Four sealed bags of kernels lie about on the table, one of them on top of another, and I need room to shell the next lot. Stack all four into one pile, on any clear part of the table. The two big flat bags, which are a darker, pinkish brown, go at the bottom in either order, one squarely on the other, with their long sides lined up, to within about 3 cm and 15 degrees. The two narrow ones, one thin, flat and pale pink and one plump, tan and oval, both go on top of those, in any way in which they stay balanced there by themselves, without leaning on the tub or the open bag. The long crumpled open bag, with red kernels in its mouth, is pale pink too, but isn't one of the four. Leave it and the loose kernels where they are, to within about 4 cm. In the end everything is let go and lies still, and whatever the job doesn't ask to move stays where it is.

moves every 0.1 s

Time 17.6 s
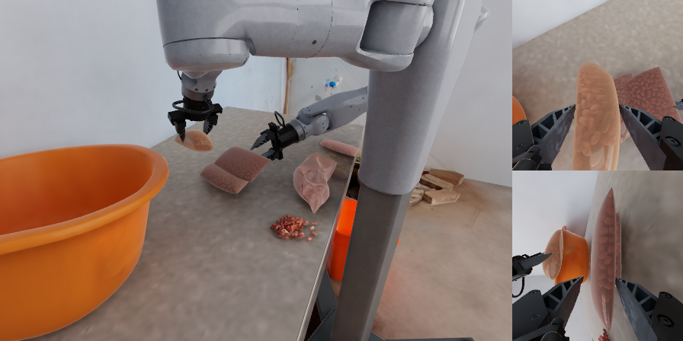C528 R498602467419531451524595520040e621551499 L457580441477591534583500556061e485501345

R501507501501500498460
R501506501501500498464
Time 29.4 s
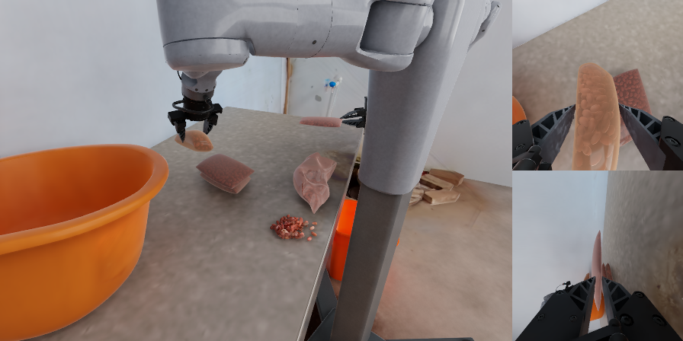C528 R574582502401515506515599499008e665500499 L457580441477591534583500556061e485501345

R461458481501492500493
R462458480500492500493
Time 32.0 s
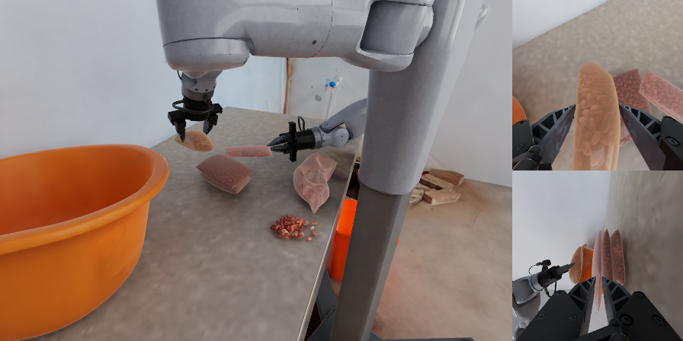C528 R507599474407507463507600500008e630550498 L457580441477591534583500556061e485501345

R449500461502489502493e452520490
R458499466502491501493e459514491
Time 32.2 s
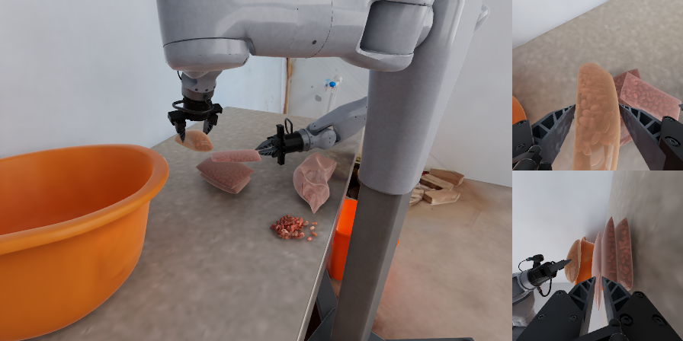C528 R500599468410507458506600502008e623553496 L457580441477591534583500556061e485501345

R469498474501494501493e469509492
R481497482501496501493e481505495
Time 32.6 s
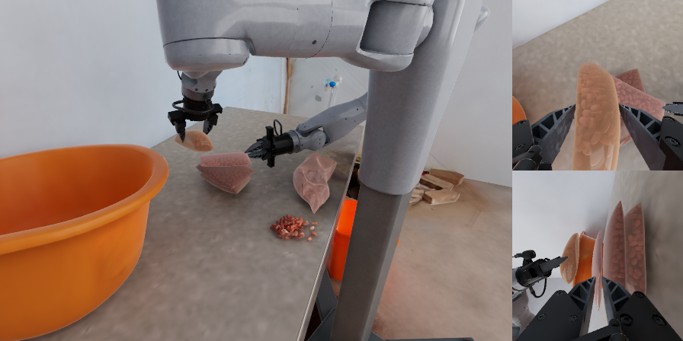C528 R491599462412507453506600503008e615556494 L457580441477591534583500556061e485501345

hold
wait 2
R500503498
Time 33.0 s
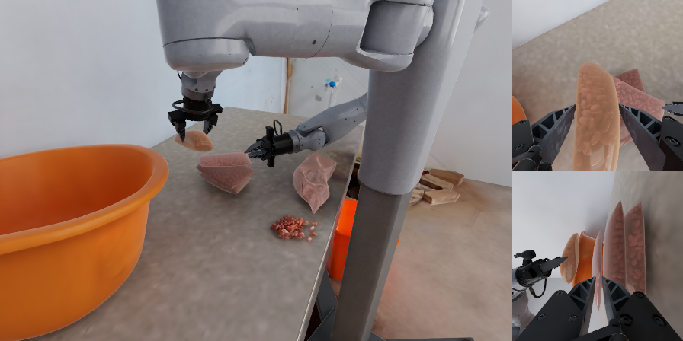C528 R491599461412507453506600504008e615556494 L457580441477591534583500556061e485501345

R501505498
R502505499501500497517
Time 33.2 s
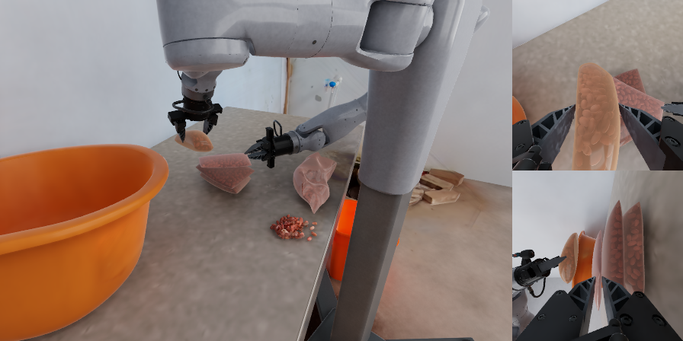C528 R491600461412508452506600504009e615556494 L457580441477591534583500556061e485501345

R502504499503500494517
R504503502504500493521
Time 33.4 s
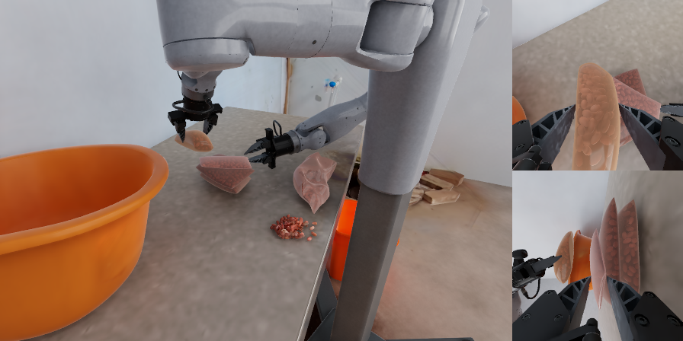C528 R492601460413513452511599506024e616555495 L457580441477591534583500556061e485501345

R506501504504500493510
R517500512504500493509
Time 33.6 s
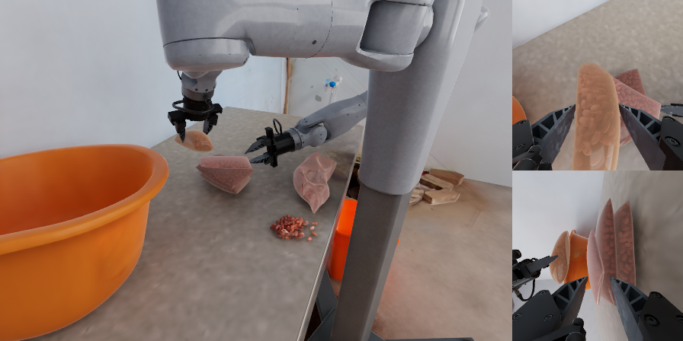C528 R493601461414519452516598509032e618553497 L457580441477591534583500556061e485501345

R527497518504500494505
R521499516503501496500
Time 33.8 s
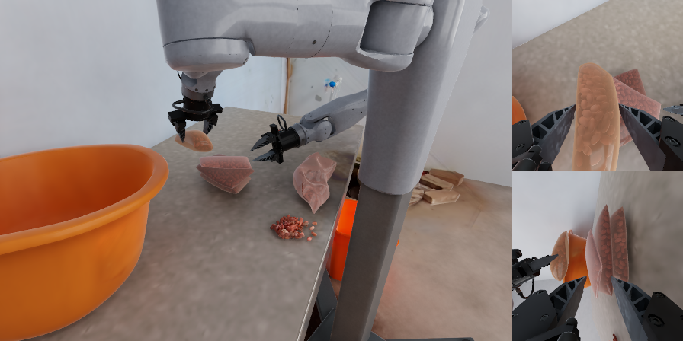C528 R497601464415522453520597511035e621551499 L457580441477591534583500556061e485501345

R523485515504501494540
R530469516505500491540
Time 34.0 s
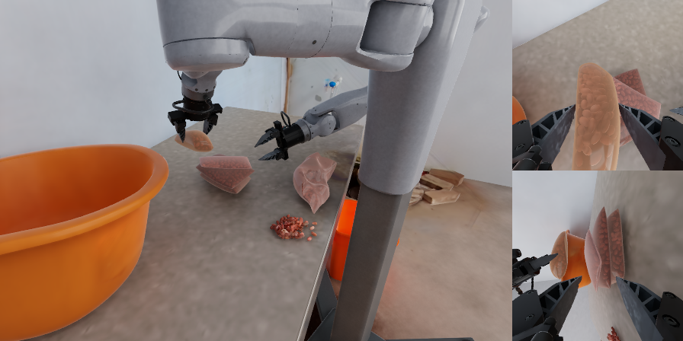C528 R503597466416529454526596513059e627546502 L457580441477591534583500556061e485501345

R533455522507500490533
R531451522508500488513
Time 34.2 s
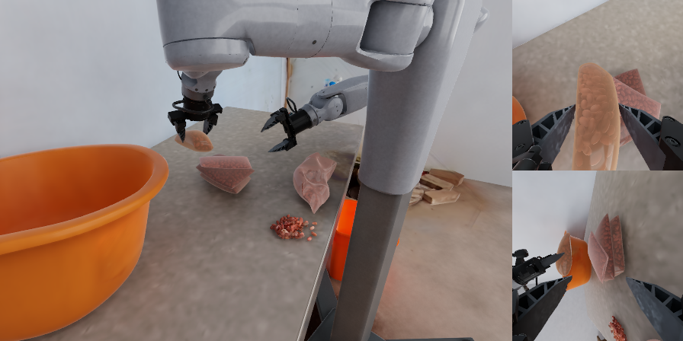C528 R509589470419538455534592517080e634539505 L457580441477591534583500556061e485501345

R518468513506500493500
R506487507503500499500
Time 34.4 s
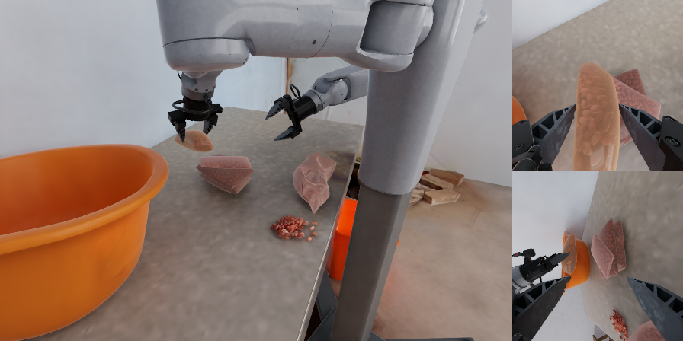C528 R512583473420542457537591520081e638533507 L457580441477591534583500556061e485501345

R503502501
R502502500
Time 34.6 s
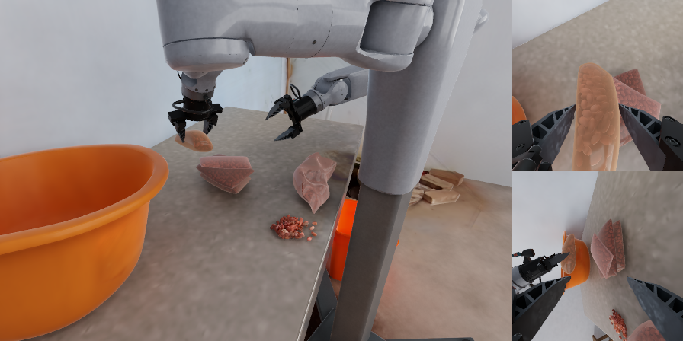C528 R512583473420542457537591521081e638533507 L457580441477591534583500556061e485501345

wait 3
L500500503501499500490e499500501
L499500509502497501490e498500505
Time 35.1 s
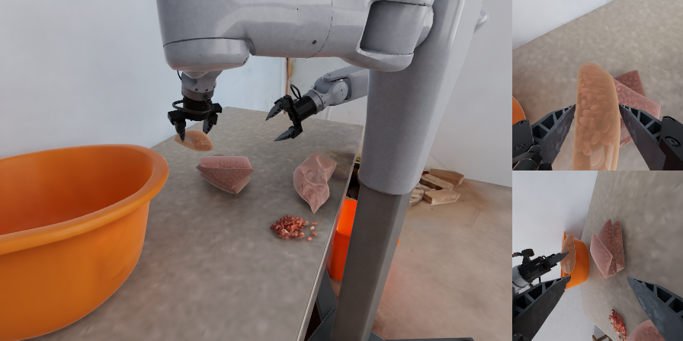C528 R512583473420542457537591521081e638533507 L457579441477591534583500556061e485501345

L500500517504494502490e495500511
L501501524505492502490e493501517
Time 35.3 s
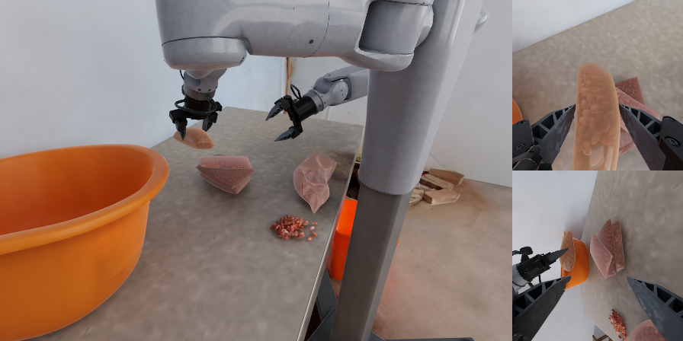C528 R512583473420542457537591520081e638533507 L456579446473589536579499562061e483501348

L503504527505489502490e491501522
L505506527505486501490e491502526
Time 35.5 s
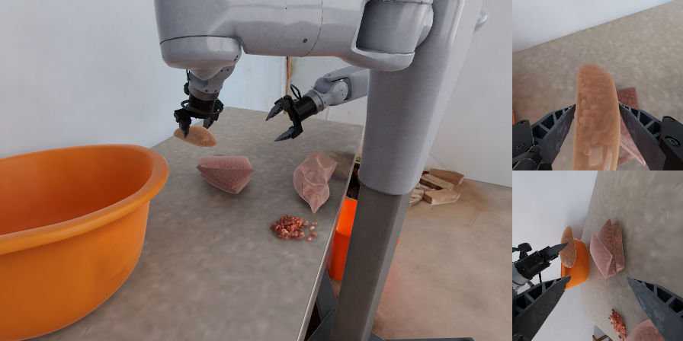C528 R512583473420542457537591520081e638533507 L456579450469588537574498567061e482501351

L508508524504484500490e491503528
L511511519503482500490e492504530
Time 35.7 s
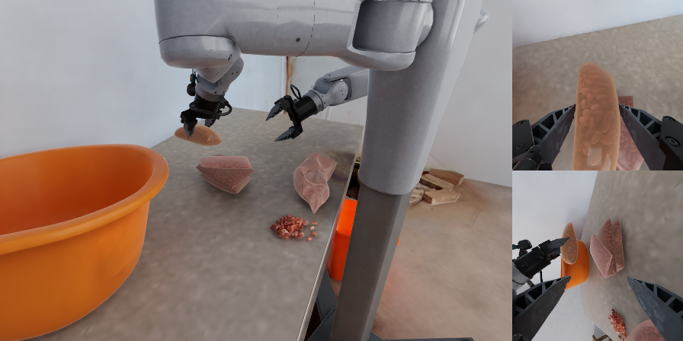C528 R512583473420542457537591520081e638533507 L458581456463586535563495578061e480502358

L515514514501480499490e493505532
L521518507499480497490e495506532
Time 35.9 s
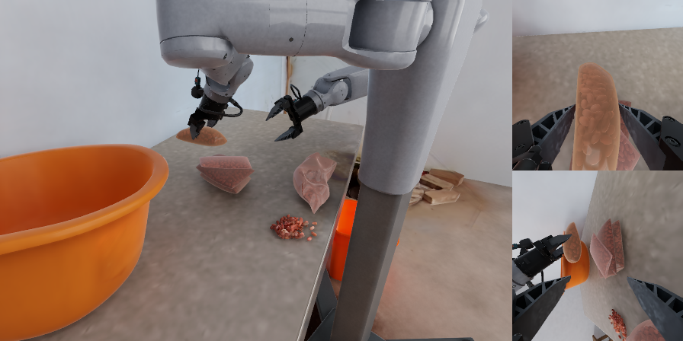C528 R512583473420542457537591520081e638533507 L459583457459586531553494585061e479503363

L525519501497481496490e496506530
L526518495496482495490e498506528
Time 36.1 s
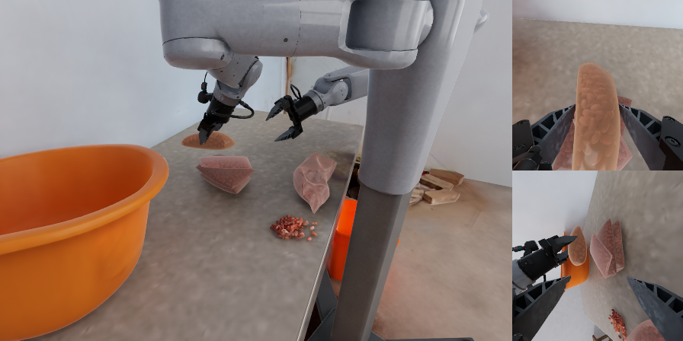C528 R512583473420542457537591520081e638533507 L464587457457587524539494592061e478504369

L527517492495483495490e499506525
L525515491495486496490e500506522
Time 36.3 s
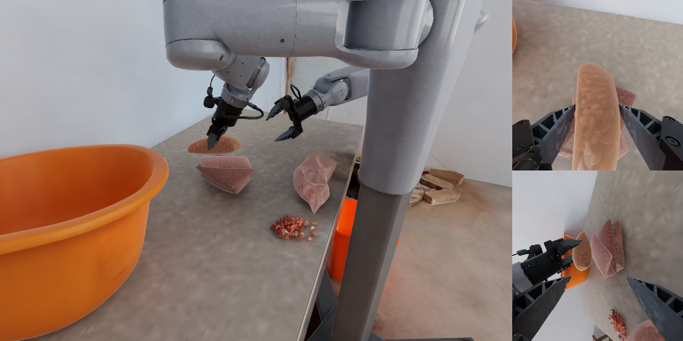C528 R512583473420542457537591520081e638533507 L469590455458589515526496596061e478505374

L521511493495490497490e500505517
L513507495497494498490e500503510
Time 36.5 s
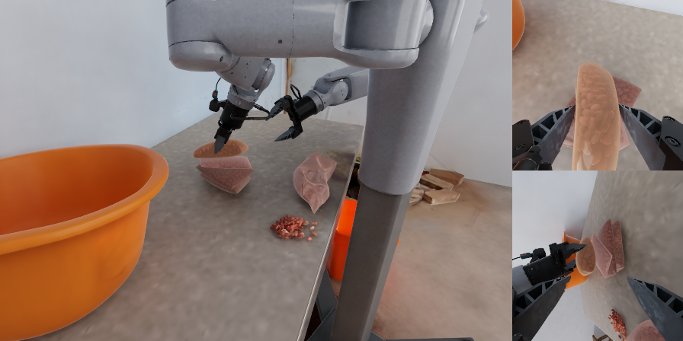C528 R512583473420542457537591520081e638533507 L473592453459591508518499598061e478506377

L506503499e500502504
L502501499
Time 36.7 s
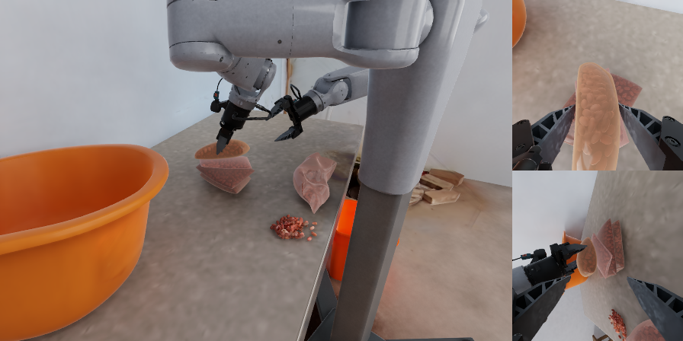C528 R512583473420542457537591520081e638533507 L475593453459591507516500599061e478506378

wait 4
L500502500
L500503500
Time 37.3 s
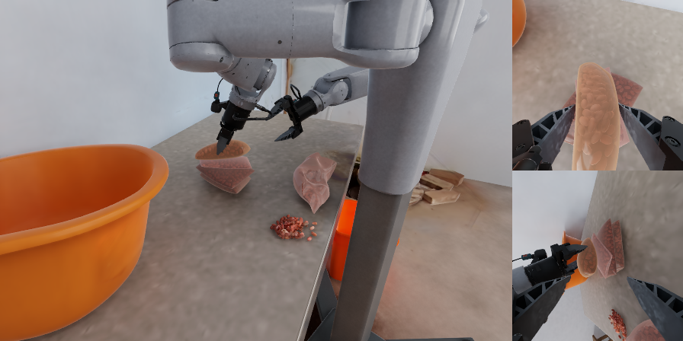C528 R512583473420542457537591520081e638533507 L475593453460591507516500599061e478506378

L500502500500500500522
L500502500500500500522e500492505
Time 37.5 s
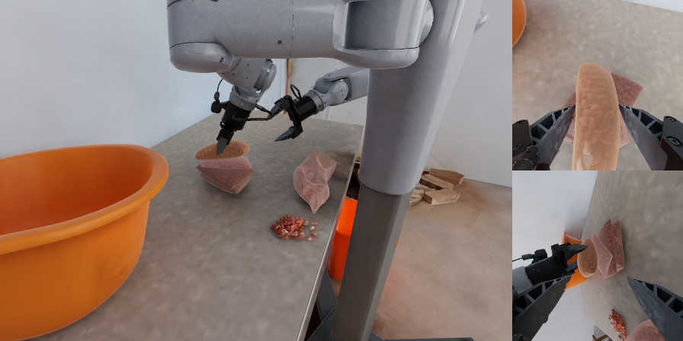C528 R512583473420542457537591520081e638533507 L475593453460591507516499599071e478506378

L500500500500500500518e500489505
L498498499
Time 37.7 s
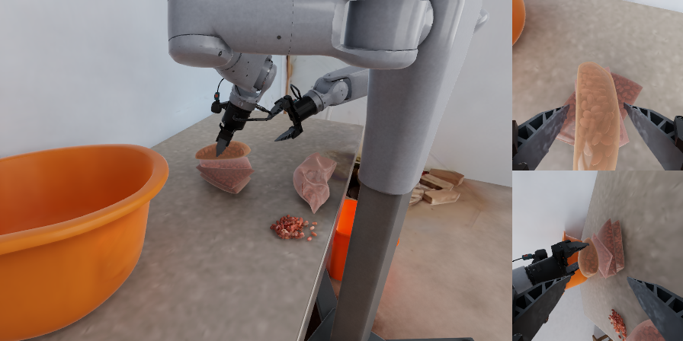C528 R512583473420542457537591520081e638533507 L475593453460591507516499599081e478504379

L503483499
L508469498
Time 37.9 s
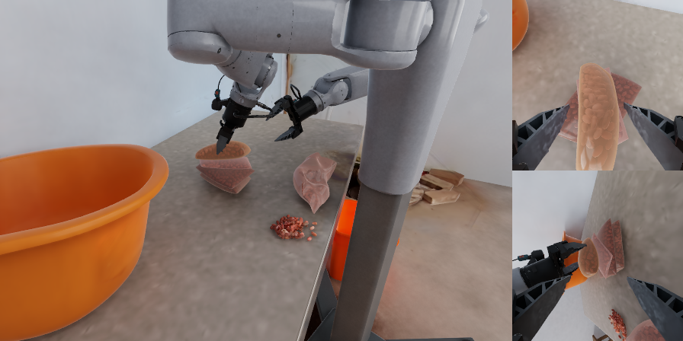C528 R512583473420542457537591520081e638533507 L476589453460591507516500599081e478502378

L509460498
L508460496e502472493
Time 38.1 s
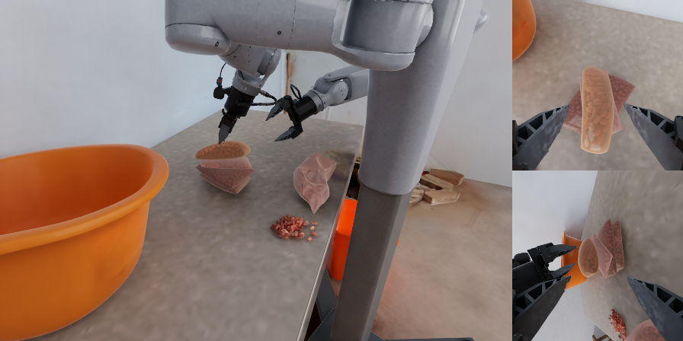C528 R512583473420542457537591520081e638533507 L478581452460591507516500599081e478498377

L506461492e503471490
L503460490
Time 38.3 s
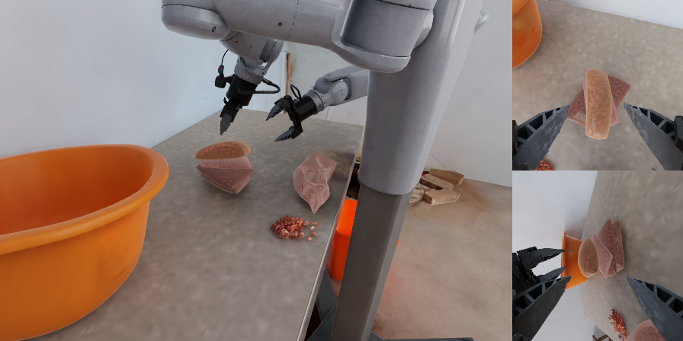C528 R512583473420542457537591520081e638533507 L479573450460591507516500599081e479493375

L502477492
L501492498
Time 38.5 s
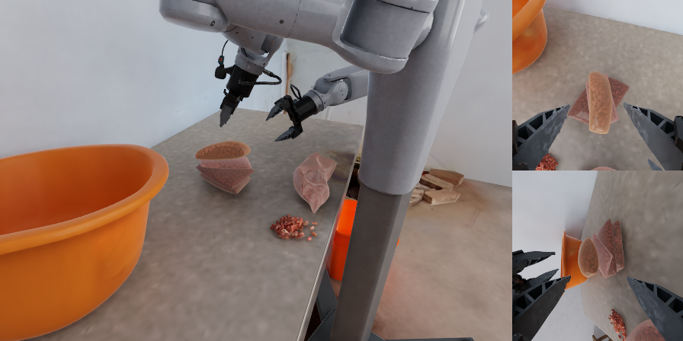C528 R512583473420542457537591520081e638533507 L479569450459591508516499599081e479491373

hold
hold
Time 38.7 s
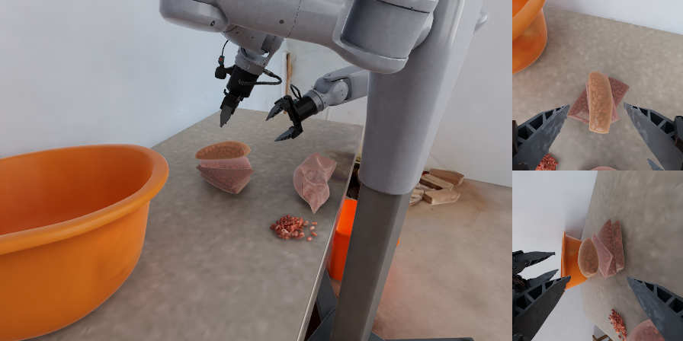C528 R512583473420542457537591520081e638533507 L480569450459591508516499599081e479491373

hold
hold
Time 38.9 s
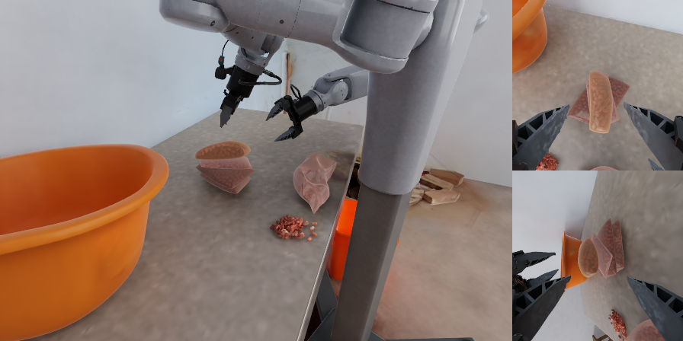C528 R512583473420542457537591520081e638533507 L480569449459591507516499599081e479491373

hold
hold
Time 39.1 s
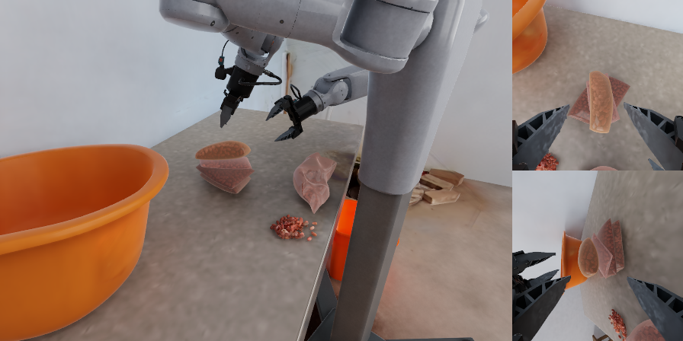C528 R512583473420542457537591520081e638533507 L480569449459591507516499599081e479491373

hold
hold
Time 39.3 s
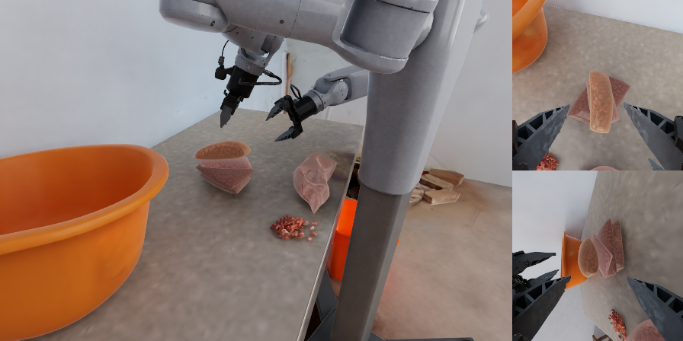C528 R512583473420542457537591520081e638533507 L480569449460591507516499599081e479491373

hold
hold
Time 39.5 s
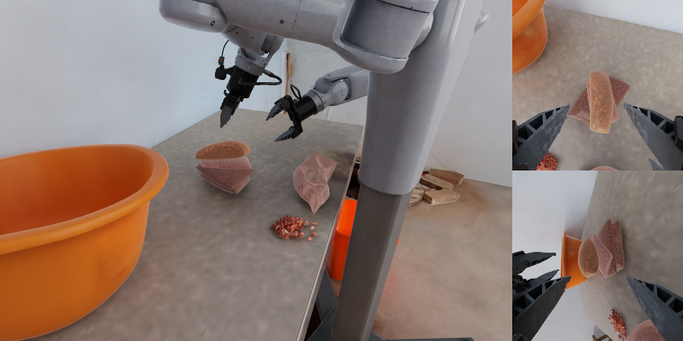C528 R512583473420542457537591520081e638533507 L480569449460591507516499599081e479491373

hold
hold
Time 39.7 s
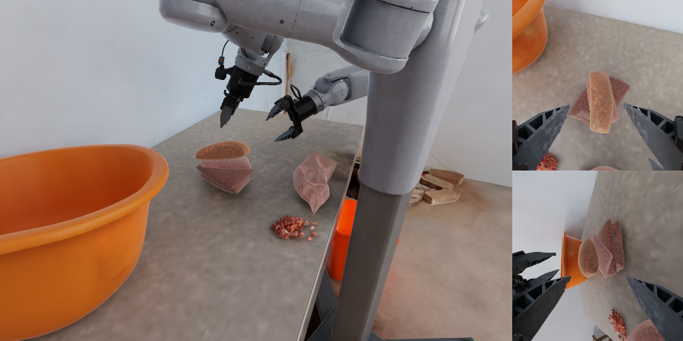C528 R512583473420542457537591520081e638533507 L480569449460591507516499599081e479491373

done
